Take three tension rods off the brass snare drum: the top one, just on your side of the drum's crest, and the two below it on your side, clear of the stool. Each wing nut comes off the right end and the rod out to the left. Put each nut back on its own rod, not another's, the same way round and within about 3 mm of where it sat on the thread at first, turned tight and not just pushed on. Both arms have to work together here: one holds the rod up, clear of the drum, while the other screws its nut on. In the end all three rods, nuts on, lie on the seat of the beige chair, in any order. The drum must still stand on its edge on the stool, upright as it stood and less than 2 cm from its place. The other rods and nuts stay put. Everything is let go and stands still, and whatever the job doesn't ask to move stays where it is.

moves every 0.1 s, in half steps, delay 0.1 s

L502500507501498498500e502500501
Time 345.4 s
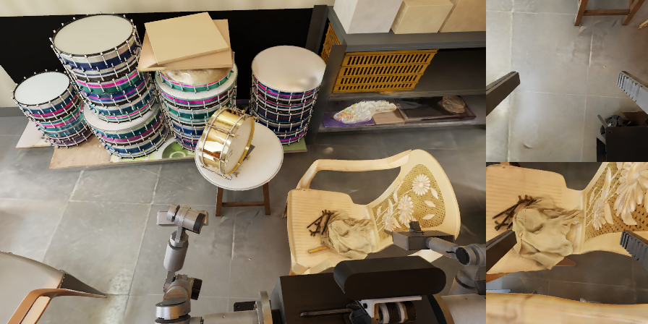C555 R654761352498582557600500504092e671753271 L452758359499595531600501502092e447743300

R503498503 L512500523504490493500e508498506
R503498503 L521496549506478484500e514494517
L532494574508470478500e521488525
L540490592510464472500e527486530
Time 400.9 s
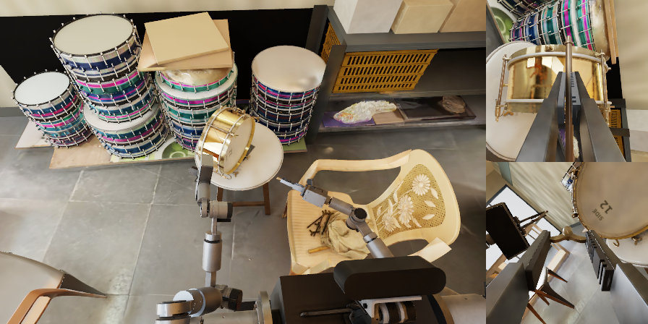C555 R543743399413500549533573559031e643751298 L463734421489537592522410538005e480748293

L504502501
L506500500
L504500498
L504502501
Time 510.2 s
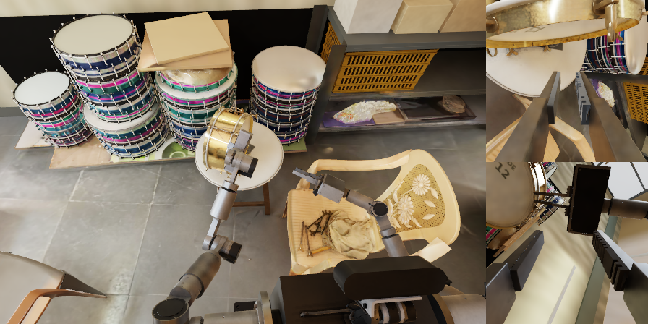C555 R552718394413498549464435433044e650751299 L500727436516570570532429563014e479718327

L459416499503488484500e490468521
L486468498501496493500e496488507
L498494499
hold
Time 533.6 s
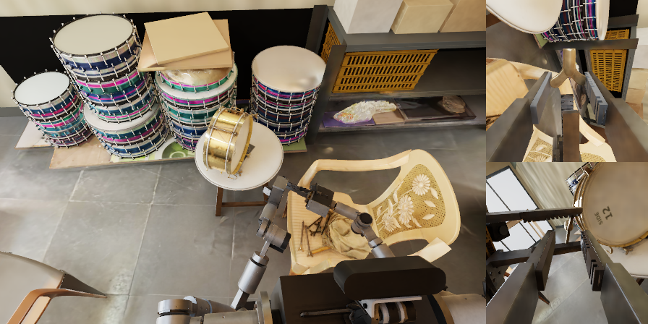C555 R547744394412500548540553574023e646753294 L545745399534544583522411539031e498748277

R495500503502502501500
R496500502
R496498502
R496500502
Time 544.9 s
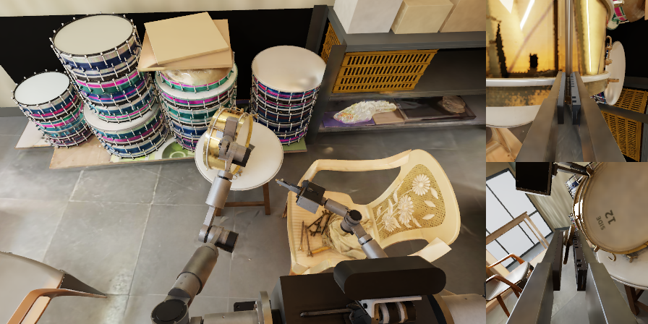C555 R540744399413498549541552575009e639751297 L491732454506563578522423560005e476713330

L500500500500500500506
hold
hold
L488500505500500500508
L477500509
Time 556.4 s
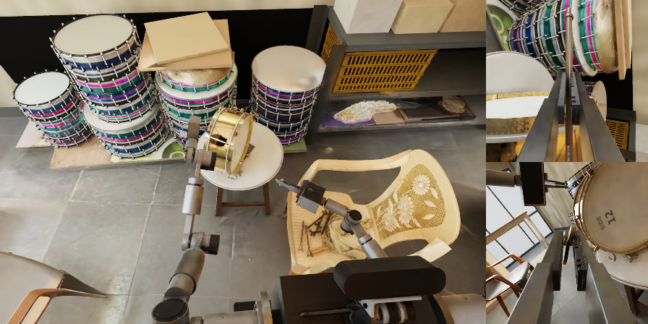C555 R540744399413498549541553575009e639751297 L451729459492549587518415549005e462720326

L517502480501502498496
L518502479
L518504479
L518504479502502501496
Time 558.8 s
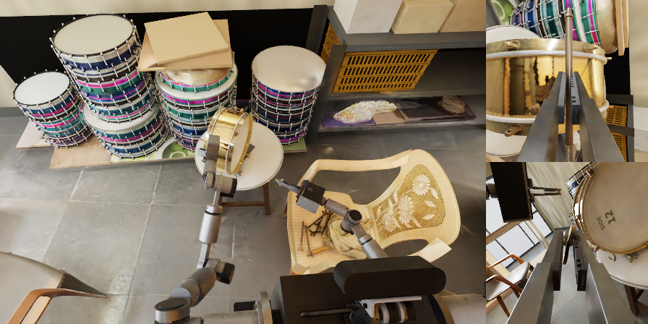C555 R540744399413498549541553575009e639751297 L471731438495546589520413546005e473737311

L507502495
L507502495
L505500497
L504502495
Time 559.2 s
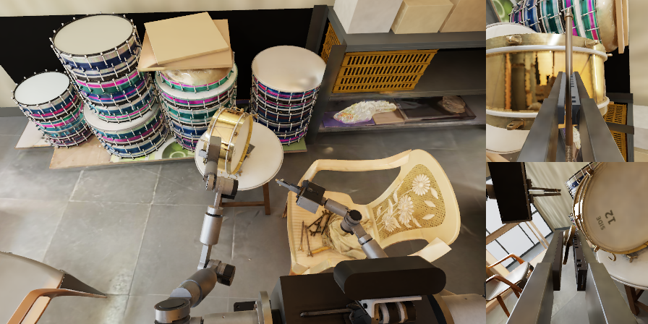C555 R540744399413498549541553575009e639751297 L472731437495546589520413546005e474737310

L504502495
L505502497
L504500498
L503500497
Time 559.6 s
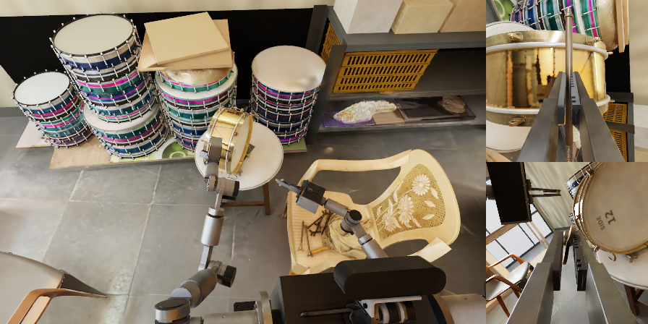C555 R540744399413498549541553575009e639751297 L473732436495546589520413546005e475738310

L503500497
L503500497
L504500495502500501496
L505502497
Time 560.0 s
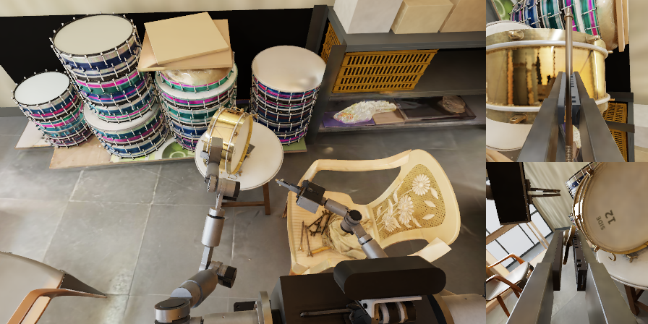C555 R540744399413498549541553575009e639751297 L474732435495546589520413545005e475738309

L504502498
L503502497
L503502497
hold
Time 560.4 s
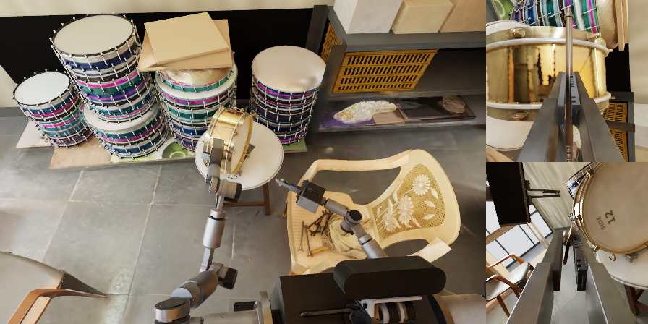C555 R540744399413498549541553575009e639751297 L475732435495545589521413545005e476739308

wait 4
L515508494e502506491
L556530480500502503496e512518473
L603550459500502506496e524530453
L637552440505504504496e533534439
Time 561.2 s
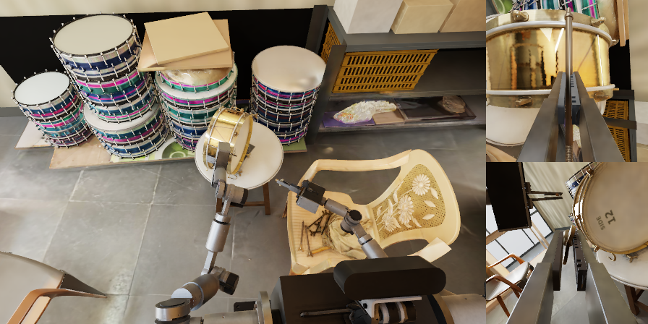C555 R540744399413498549541553575009e639751297 L483736431495545589522413545005e478741304

L650540431509508502496e536532433
L633524432508508499496e532524441
L587510453507506498496e522514461
L534504482e509506484
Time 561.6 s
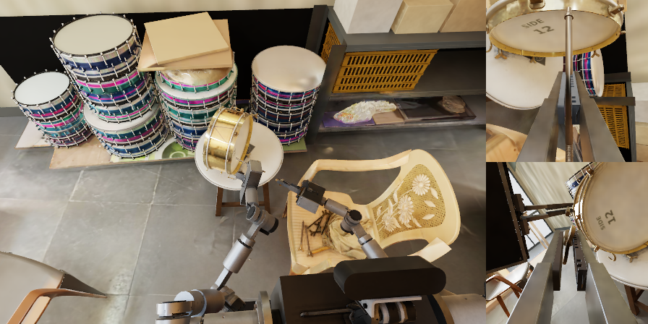C555 R540744399413498549541553575009e639751297 L511743418499540592524411539005e484747293

L505502497
hold
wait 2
R500500500530500483492
R500500500557500467492
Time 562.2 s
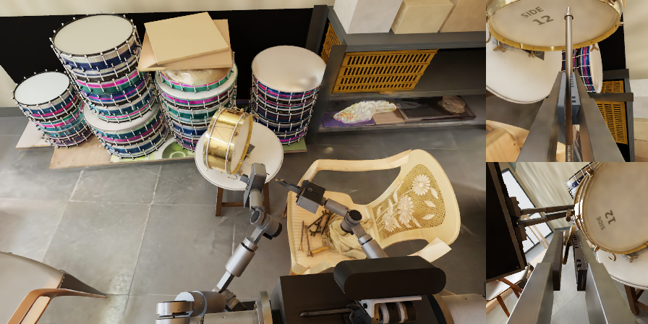C555 R540744399413498549542548577009e639751297 L514743417500539592524411538005e485748291

R500500500562502464492
R500500500565502463492
R498500499537500479492
R497498500507500495492
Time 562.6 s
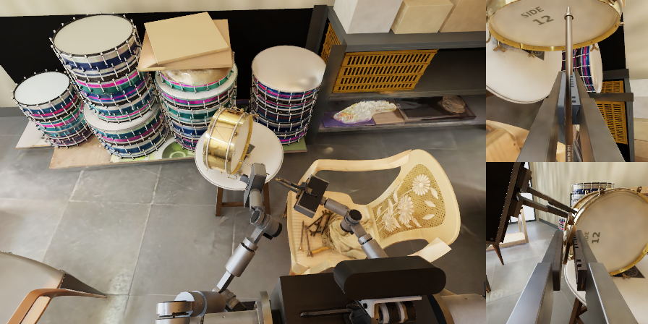C555 R539744399413498549549499587009e639751298 L514743417500539592524411538005e485748291

R497498503
R496498505
R496498505
R496498502
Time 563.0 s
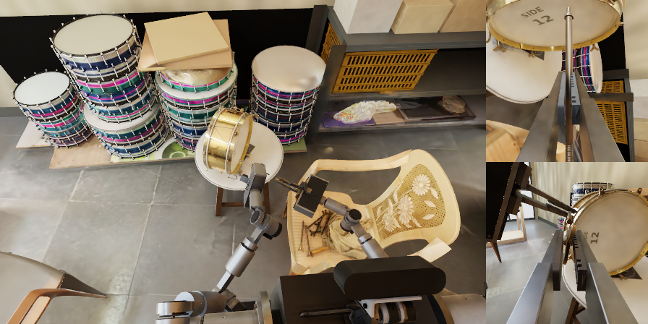C555 R539744400413498549549498587009e639751298 L514743417500539592524411538005e485748291

R496498502
R496500502
R497500503
R496498505
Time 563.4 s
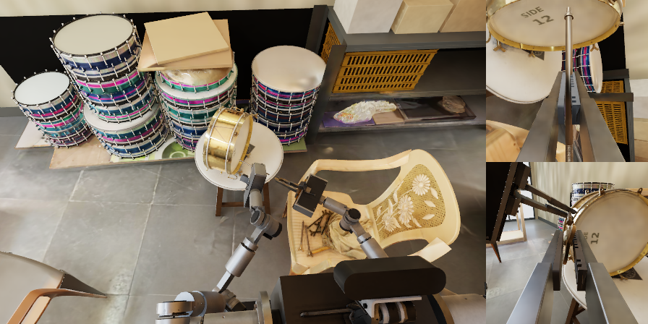C555 R539744400413498549549498587009e638750299 L514743417500539592524411538005e485748291

R495498503500502500492
R496498502
R496500502
R497498503
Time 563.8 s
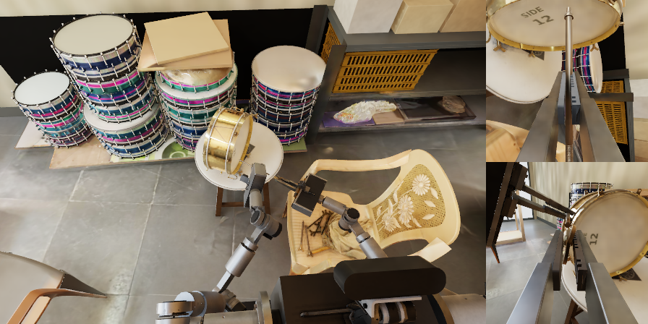C555 R538743401413498550550498587009e637750299 L514743417500539592524411538005e485748291

R497498503
R496498502
R495498503
R495498503498502499492
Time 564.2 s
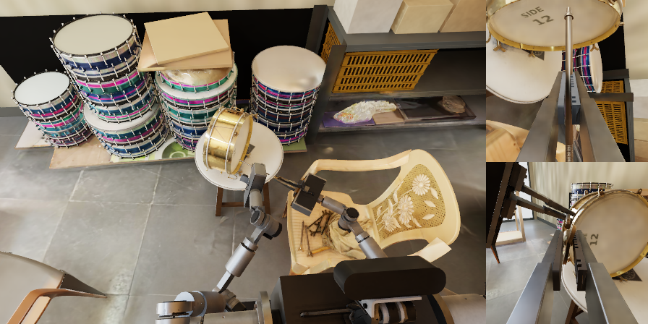C555 R537743401413498550550498587009e637750299 L514743417500539592524411538005e485748291

R496498502
R496498502
R497498503
R497498503
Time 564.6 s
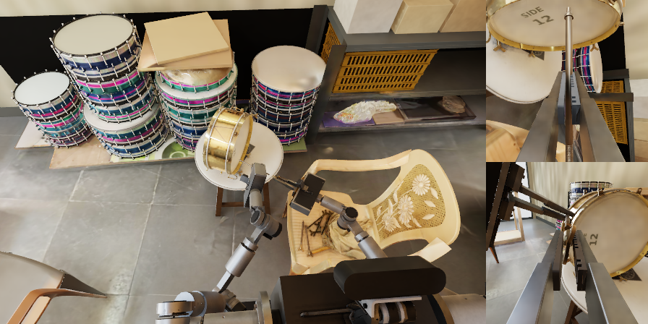C555 R536743402414499551551498586009e636750300 L514743417500539592524411538005e485748291

R496500502
R495500503
R495500503
R496498502
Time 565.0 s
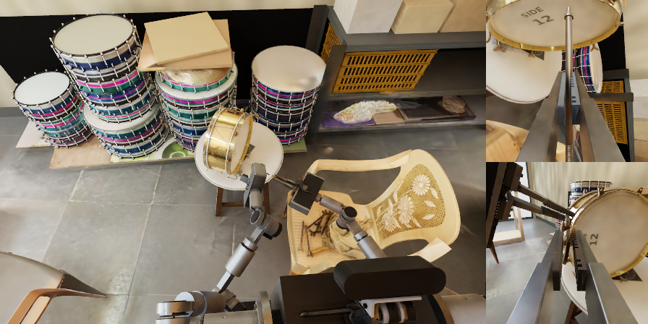C555 R535743402414499551551498586009e636749301 L514743417500539592524411538005e485748291

R496498502
R496500502
R496500502
R497500503
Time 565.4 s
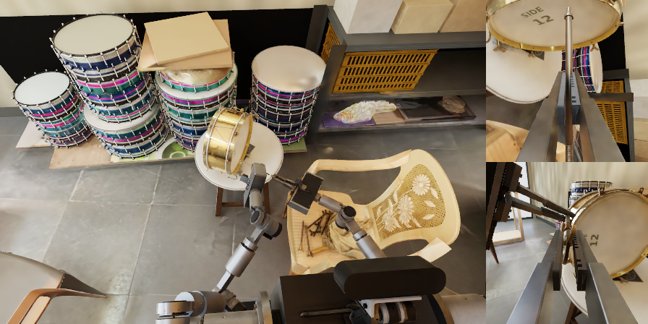C555 R535743403414499551551498586009e635749301 L514743417500539592524411538005e485748291

R497500503
R496500502
R496500502
R495500503
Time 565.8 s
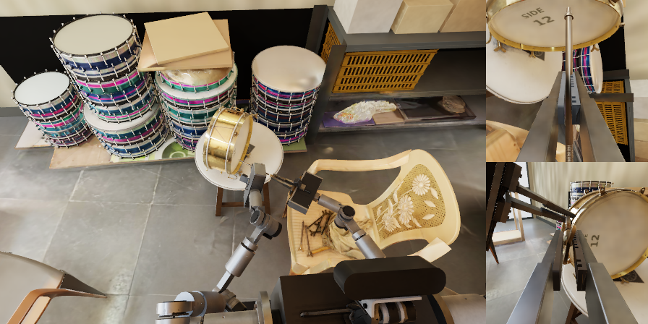C555 R534743403414499550550498586009e634749301 L514743417500539592524411538005e485748291

R495500503
hold
R497500503
R497500503
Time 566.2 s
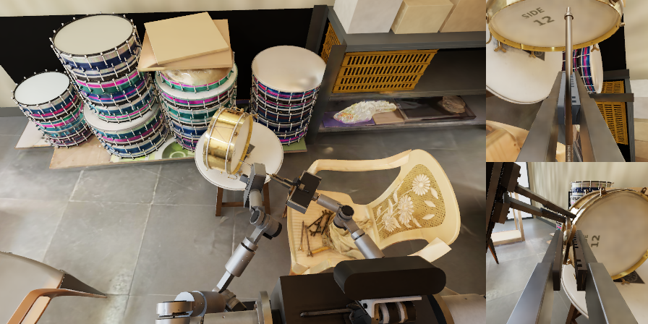C555 R533743404414499550550498586009e633748302 L514743417500539592524411538005e485748291

R496500502
R496500502
R496500502
R495500503
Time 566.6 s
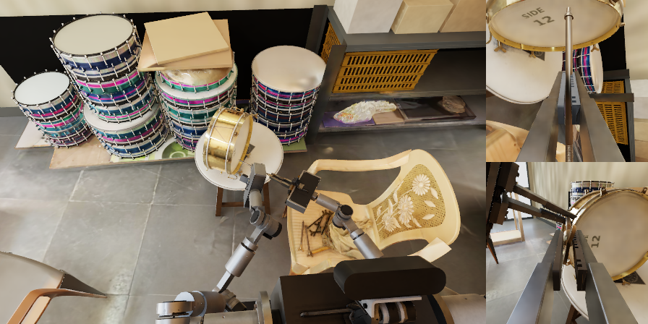C555 R532743404414499550550498586009e633748302 L514743417500539592524411538005e485748291

R497500503
R497498503
R496500502
R496500502
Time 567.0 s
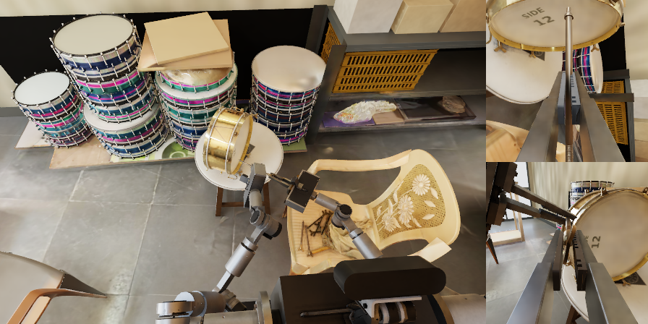C555 R531743405414499550550498586009e632747303 L514743417500539592524411538005e485748291

R496500502
R496500505
R496500505
R500500500
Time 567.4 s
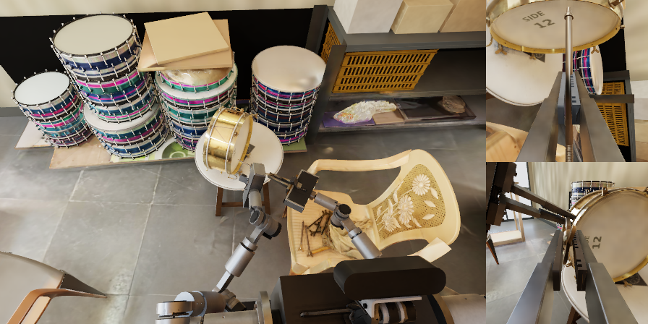C555 R530743405413499550550498587009e631747303 L513743417499539592524411538005e485748291

R500500500
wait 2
R499500502
R497500503
R496502505
R495500503
